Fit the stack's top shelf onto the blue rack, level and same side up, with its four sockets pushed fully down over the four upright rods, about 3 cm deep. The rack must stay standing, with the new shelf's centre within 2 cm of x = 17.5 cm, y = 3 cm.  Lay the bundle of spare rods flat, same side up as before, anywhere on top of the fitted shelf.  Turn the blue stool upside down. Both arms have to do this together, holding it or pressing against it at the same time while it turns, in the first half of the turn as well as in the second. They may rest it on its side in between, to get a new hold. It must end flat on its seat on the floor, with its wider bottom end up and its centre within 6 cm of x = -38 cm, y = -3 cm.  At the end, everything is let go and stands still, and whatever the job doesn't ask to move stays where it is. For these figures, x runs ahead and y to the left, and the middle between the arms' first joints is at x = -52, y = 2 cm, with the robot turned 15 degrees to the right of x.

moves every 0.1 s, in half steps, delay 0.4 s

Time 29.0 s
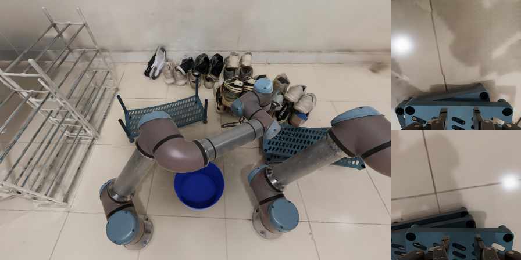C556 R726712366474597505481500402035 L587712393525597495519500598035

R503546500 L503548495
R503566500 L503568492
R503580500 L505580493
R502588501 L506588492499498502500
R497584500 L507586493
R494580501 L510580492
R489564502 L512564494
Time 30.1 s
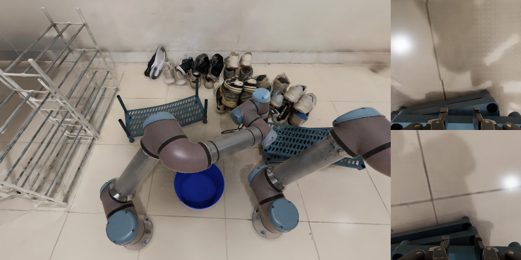C556 R727726366475597505481500402035 L589726392525597495518500598035

R483504503 L515504496
R489500502 L511502498
R492498501 L507502497
R494498501 L504502498
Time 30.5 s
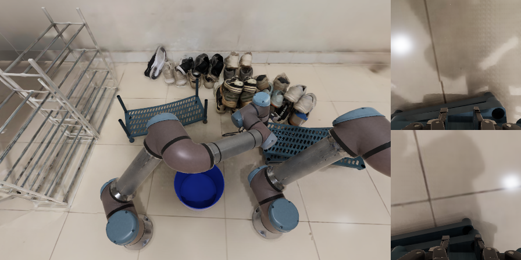C556 R725731367474597505481500402035 L591731392525597495518500598035

R497498500
hold
hold
hold
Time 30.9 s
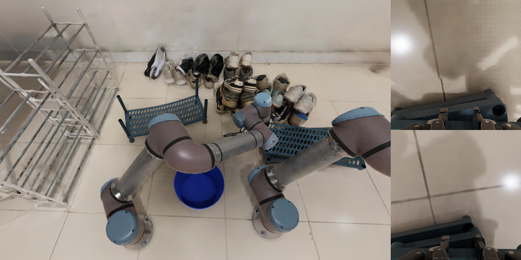C556 R724731367474597505481500402035 L592731392525597495518500598035

hold
R494496501 L505498496
R492494501 L508496496
R490480500 L507482497
R489466502 L505468496
R483444503 L500442497
R478424504 L494420498
R472416505 L488406499
R468414507 L484404501
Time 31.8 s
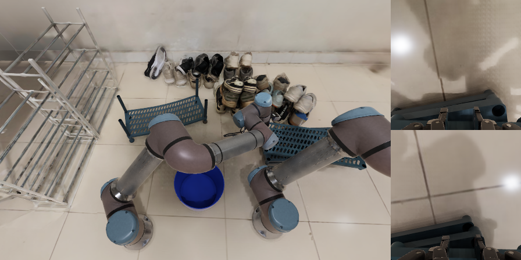C556 R724730367475597505481500402035 L592731392524597495518501598035

R471436507 L487426501
R477456506 L493446500
R482476505 L500466497
R488488504 L502478497
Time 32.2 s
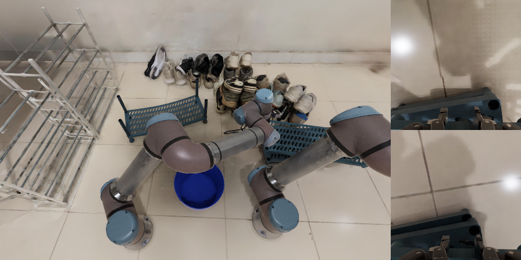C556 R722723367475597505481500402035 L591724392524597495518501598035

R490494503 L505484496
R490496503 L506486495
R490496503 L506488495
R490498503 L506488495
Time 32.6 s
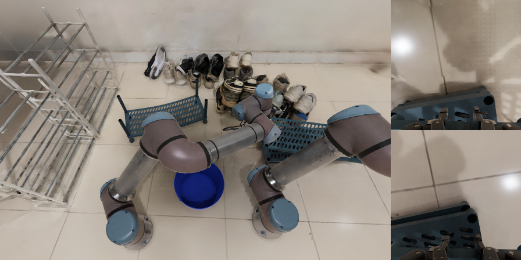C556 R720717367475597505481500402035 L589718392524597495518501598035

R490498503 L506488495
R490498503 L506490495
R490498503 L506490495
R483494503 L501486496
R478488504 L495480497
R458474505 L475464497
R441460505 L458452497
R412438507 L431430498
R391420506 L410412500
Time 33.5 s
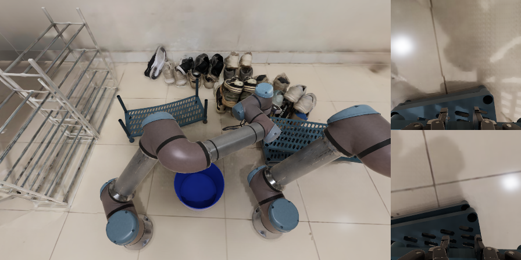C556 R720716367475597505481500402035 L588717392524597495518501598035

R369402509 L387394501
R352390509 L371382503
R343384512 L360378502
R337382513500498503500 L354376503
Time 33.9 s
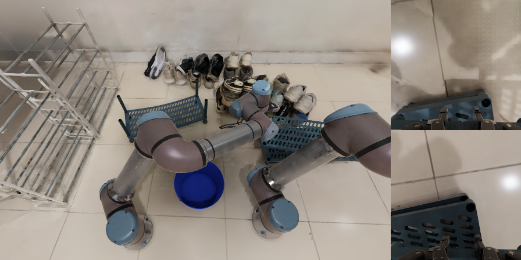C556 R715711368476597505481500402035 L583713393524597495518501598035

R331388518 L348380504
R329394522500496503500 L346384504501498498500
R325404531500494503500 L341396508
R323414540500494503500 L338406509501494498500
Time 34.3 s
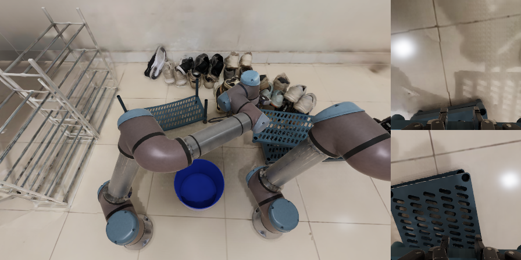C556 R699698369476597505481500402035 L568700394524597495518500598035

R319428549502492501500 L333420512501494498500
R317440560503490502500 L329432514502492497500
R311454571503488502500 L325446517502490497500
R308466578503488502500 L321458519502488497500
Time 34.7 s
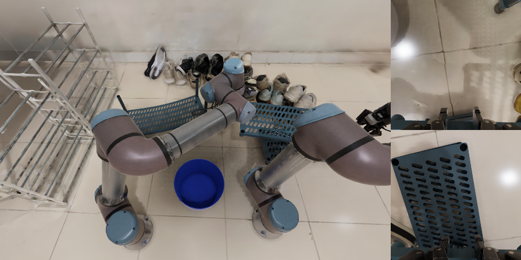C556 R680685371476597505482500402035 L548687396524597496517500599035

R306480589503486502500 L319470522502486497500
R301488595503486502500 L315480524504486498500
R299496603505484503500 L314488526504486498500
R298502608505482503500 L312492527504484498500
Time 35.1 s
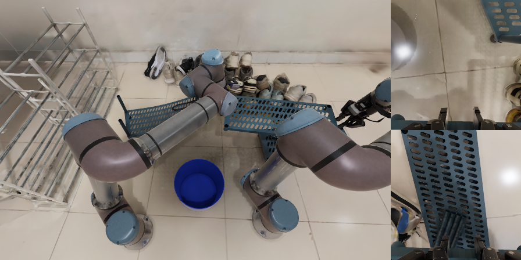C556 R660677378476597505486501401035 L527678398524597498514499599035

R296504611505482503500 L311496529504484498500
R293506611505482503500 L313498530504484498500
R293508611505482503500 L313500530504484498500
R292510613505482503500 L313500530506484499500
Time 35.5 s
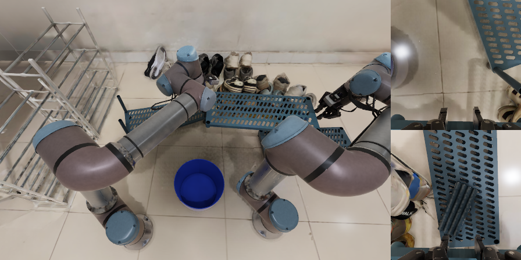C556 R638676390475597504492502400035 L504676402524597500508498600035

R290510612505482503500 L316502530506484499500
R289508613505482503500 L316502530506482499500
R287506612503482502500 L315502531506482499500
R287506612503482502500 L316502533505482496500
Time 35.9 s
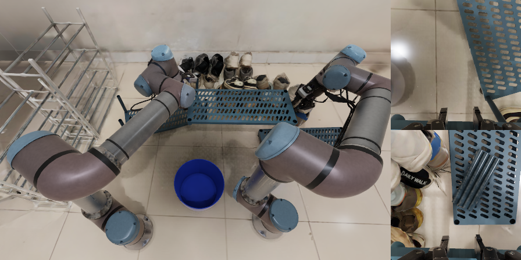C556 R614676404475597505499504400035 L480676406524597504500496600035

R286506611503480502500 L316502533505484496500
R286506611505480503500 L319502532505484496500
R284506610505480503500 L319502532505484496500
R284506610505482503500 L321504533504484498500
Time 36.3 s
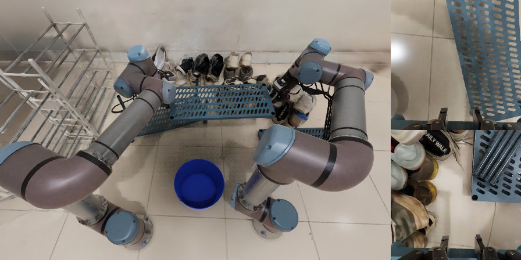C556 R591677418474597505506506400035 L457677410523597507493494600035

R283506612505482503500 L322504534506484499500
R281506611503482502500 L322504534506484499500
R283506607503482502500 L324504535506484499500
R283506604503482502500 L327506535506484499500
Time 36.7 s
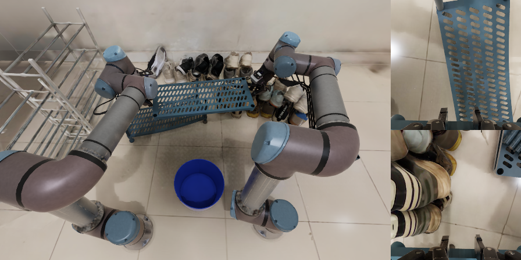C556 R567678432474596504514508401035 L433677414522597511486492599035

R295510591503482502500 L336508529504484498500
R306514579502484504500 L345512526504486498500
R329518559502486504500 L366514516504490498500
R350520539500490503500 L385518510504492498500
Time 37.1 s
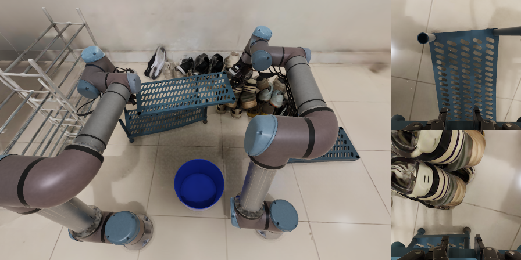C556 R542679446473596504521510403035 L411678418521597514479490597035

R381520520500492503500 L413518502504496498500
R406520505 L435518499
R433516497 L460514499
R450514494 L477510498
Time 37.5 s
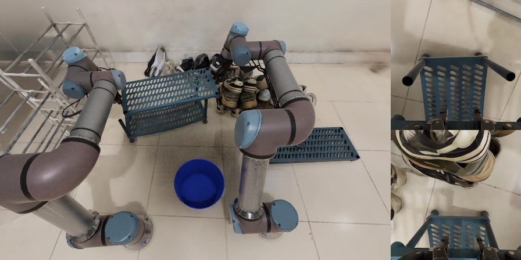C556 R520680456473596504527511404035 L391680421520597517473489596035

R466508493 L491508499
R476504493 L500506500
R480502493 L504502501
R485502494 L509502501
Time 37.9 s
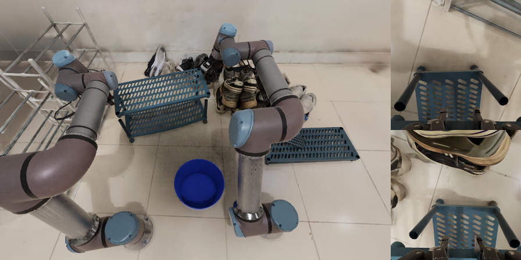C556 R510683458472596504529512405035 L381682421519596518471488595035

R485502494 L509500501
R487502494 L510500502
R487502494 L510500502
R487502494 L510500502
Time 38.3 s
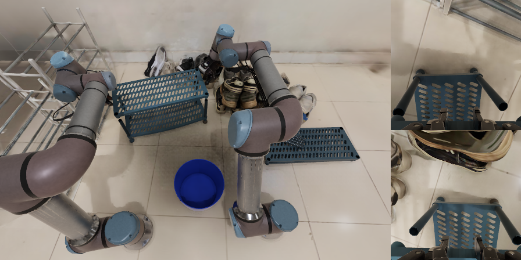C556 R508683458472596504529512405035 L379683421519596518471488595035

R487504494 L512502501
R487506494 L513504499
R487510494 L511508498
R487508494 L511506498
R487508494 L514506498
R487508494 L514504498501498498500
R489508495 L514504498
R490510493 L514504498
R490510493 L513504499
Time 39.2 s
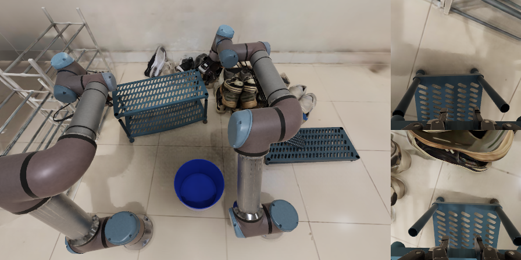C556 R508684458472596504529512405035 L379684420519596518471488595035

R490510493500498503500 L513504499
R490508493 L513502499
R490508493 L514502498
R490502493 L513502499
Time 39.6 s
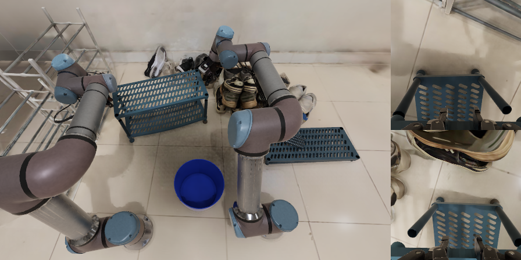C556 R508685458472596504529512405035 L379685420519596518470488595035

R489502495 L513502499
R489502495 L513502499
R489502495 L513502499
R489504495 L514504498
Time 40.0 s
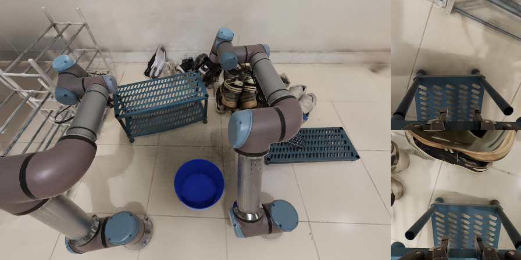C556 R508687458472596504529512405035 L379686419519596518470488595035

R489502495 L513502499
R489500495 L513500499
R489498495 L512498501
R489498495 L512498501
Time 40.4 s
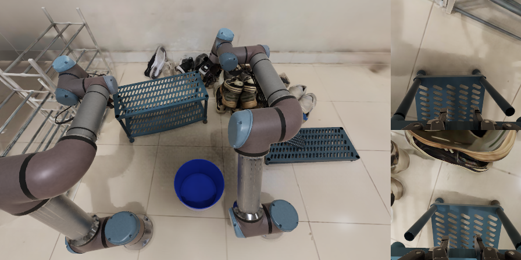C556 R508688458472596504529512405035 L379687419519596518470488595035

R489498495 L512498501
R489498495 L512496501
R487498494 L512496501
R487498494 L512496501
R487498494500498503500 L510498500504500498500
R486500492503498502500 L510500500
R486498492 L510500500
R486500492 L510502500
R486500492 L510502500
R486502492 L510504500
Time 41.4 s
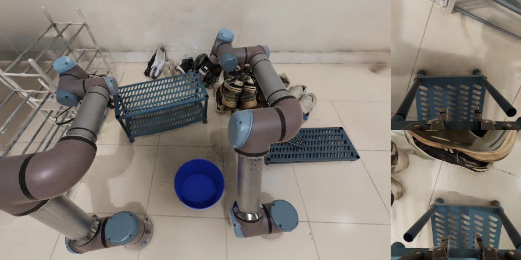C556 R508688458472596504529512405035 L380687419519596519470487595035

R486504492 L510504500
R487502494 L509502501
R487502494 L509502501
R487502494 L510504502
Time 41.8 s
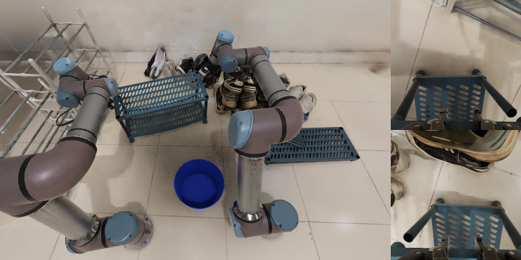C556 R508689458472596505529514405035 L380688419518596520470486594035

R487504494 L510504502
R487504494 L512506501
R487504494 L512506501
R487504494 L512506501
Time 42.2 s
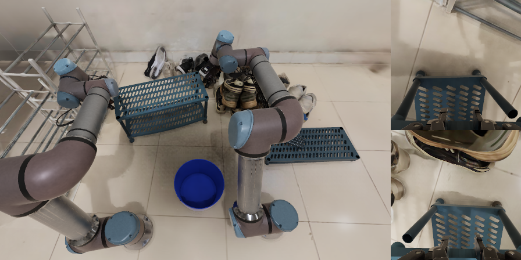C556 R508690458472596505529514405035 L380688419518596520470486594035

R487504494 L512506501
R487502494 L510506502
R487502494 L510504502
R487500494 L510502502
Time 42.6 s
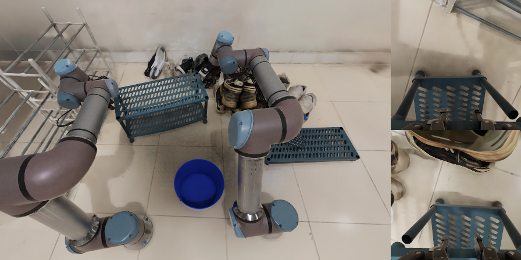C556 R508690458472596505529514405035 L380689419518596520470486594035

R487500494 L512502501
R487500494 L512500501
R487500494 L512500501
R487498494 L512500501
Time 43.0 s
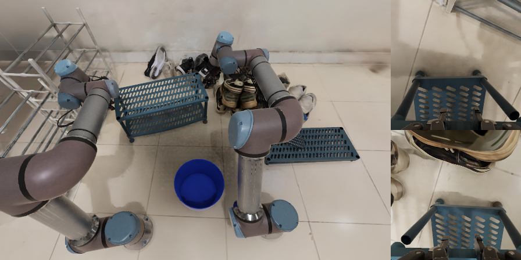C556 R508691458472596506529514405035 L380689419518596520470486594035

R487498494 L512500501
R489500492 L512502501
R490504490496498502500 L513504499500502497500
R492506490 L514506500498502496500
R492508490494498501500 L514508500496502495500
R492508490493498500500 L516510499495502497500
R493508493493498500500 L517508500495502497500
R493506493 L514504500
R492506494 L515504503498500496500
R492506494 L515504503
